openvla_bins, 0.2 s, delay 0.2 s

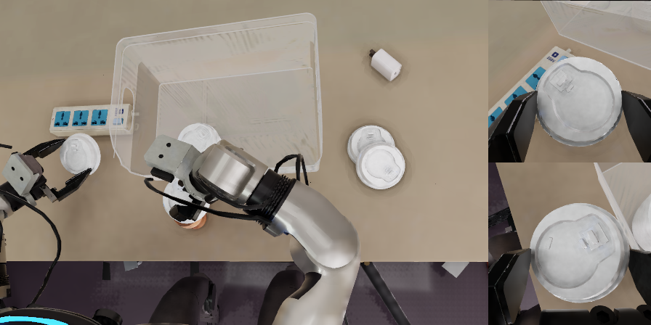R -93 53 657, -41 31 86, 41 -78 47, 76. L -313 -8 726, 67 -55 50, 67 74 -7, 70. Camera 705, -22 -26 -94

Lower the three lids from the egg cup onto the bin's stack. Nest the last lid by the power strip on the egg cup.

138 114 130 130 132 140 222 158 147 117 118 129 172 203
